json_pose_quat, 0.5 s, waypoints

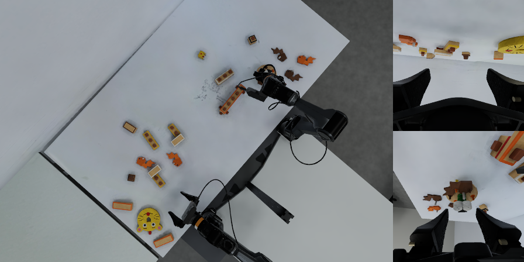R 242 -387 114, 16 -47 -86, 95 32 1, 61. L 170 319 91, 88 12 -46, -18 98 -7, 100. Camera 284 52 1340, 3 -3 -100, -75 -66 0
{"right": {"position": [0.242, -0.387, 0.114], "rotation": [0.212, 0.565, 0.783, -0.150], "gripper": 0.061}, "left": {"position": [0.170, 0.319, 0.091], "rotation": [0.522, -0.095, 0.848, 0.014], "gripper": 0.100}}

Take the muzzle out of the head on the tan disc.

{"right": {"position": [0.247, -0.393, 0.090], "rotation": [0.209, 0.561, 0.787, -0.151], "gripper": 0.062}}
